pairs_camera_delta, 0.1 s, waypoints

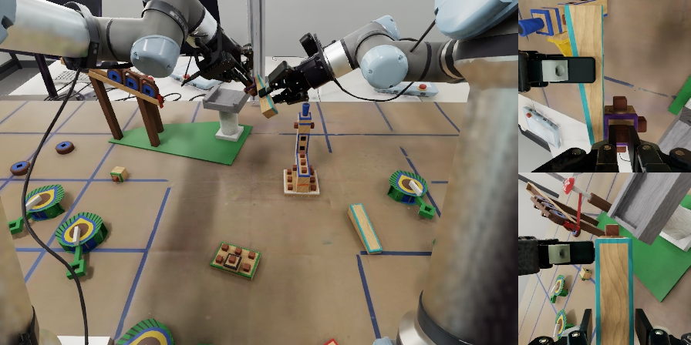R 21 -196 758, -85 35 40, 51 32 80, 42. L -32 -247 774, 51 32 80, -85 36 39, 13. Camera 587, -1 -75 -67

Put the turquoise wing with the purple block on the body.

R: position x=+2 y=+6 z=-3 rotation rx=+0.0 ry=+0.0 rz=-0.7 grip=+1 | L: position x=+0 y=-1 z=+0 grip=-13
